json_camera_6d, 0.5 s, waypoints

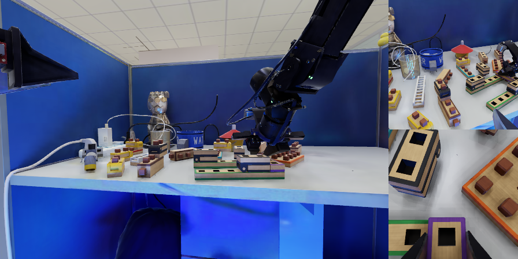R 174 68 480, -2 68 73, 100 0 2, 31. L -212 -77 270, 54 -5 84, 84 2 -54, 88. Camera 124, -1 -100 -4
{"right": {"position": [0.174, 0.068, 0.480], "rotation": [-0.018, -0.735, 0.678, 1.000, -0.002, 0.025], "gripper": 0.031}, "left": {"position": [-0.212, -0.077, 0.270], "rotation": [-0.012, -0.999, -0.050, 0.841, 0.017, -0.541], "gripper": 0.088}}

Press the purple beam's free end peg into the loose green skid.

{"right": {"position": [0.188, 0.070, 0.478], "rotation": [-0.023, -0.733, 0.680, 1.000, -0.018, 0.014], "gripper": 0.017}, "left": {"position": [-0.212, -0.077, 0.270], "rotation": [-0.012, -0.999, -0.051, 0.841, 0.017, -0.540], "gripper": 0.088}}
